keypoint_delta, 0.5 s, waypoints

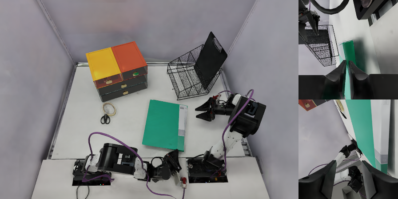R 284 850 441, -89 37 28, 25 89 -39, 48. L 154 924 232, 80 30 52, -20 95 -25, 3. Camera 970, 0 85 53, 100 0 0

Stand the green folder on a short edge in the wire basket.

R501500501498496501501504498 L491428497518439501504448503
